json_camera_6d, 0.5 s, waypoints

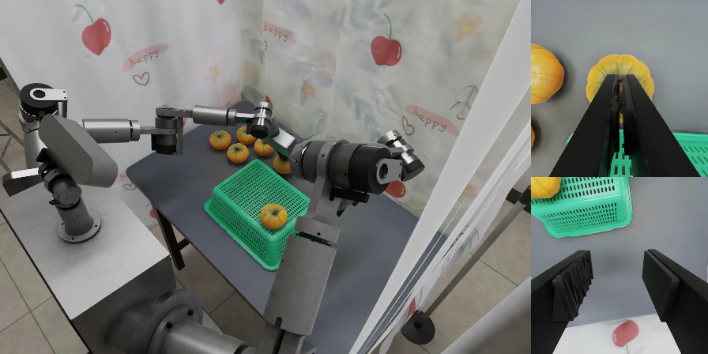R 213 74 1025, -11 50 86, 82 -45 37, 47. L 67 -76 1357, 25 40 88, 73 53 -44, 3. Camera 1065, 0 -65 -76
{"right": {"position": [0.213, 0.074, 1.025], "rotation": [-0.566, -0.745, 0.353, 0.816, -0.447, 0.366], "gripper": 0.047}, "left": {"position": [0.067, -0.076, 1.357], "rotation": [0.641, -0.751, 0.159, 0.727, 0.527, -0.439], "gripper": 0.003}}

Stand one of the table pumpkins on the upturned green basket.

{"right": {"position": [0.213, 0.074, 1.025], "rotation": [-0.566, -0.745, 0.353, 0.816, -0.447, 0.366], "gripper": 0.046}, "left": {"position": [0.072, -0.141, 1.266], "rotation": [0.634, -0.759, 0.147, 0.726, 0.518, -0.452], "gripper": 0.000}}
